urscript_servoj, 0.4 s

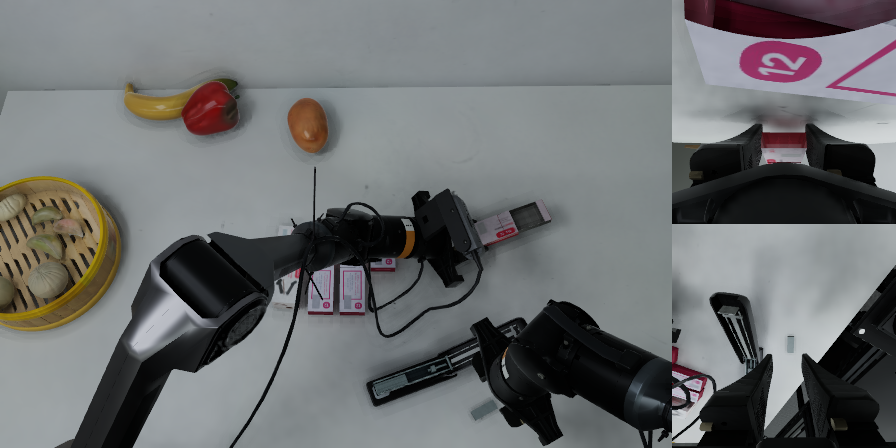R joints 43 77 -35 -1 53 105, 137 -168 78, 0 1 -100, -88 -48 -1, 35. L joints -42 135 -85 67 -29 -46, 366 -161 17, 24 -81 -54, 96 30 -1, 36. Camera 3 2 830, 43 4 -90, 3 -100 -3
servoj([0.7575, 1.3427, -0.6061, -0.0095, 0.9284, 1.8314]) # right
rq_move(165) # right
servoj([-0.7293, 2.3586, -1.4764, 1.1651, -0.5079, -0.8076]) # left
rq_move(163) # left

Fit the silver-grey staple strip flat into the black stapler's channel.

servoj([0.7831, 1.4022, -0.5401, -0.0139, 0.8140, 1.8673]) # right
rq_move(168) # right
rq_move(166) # left
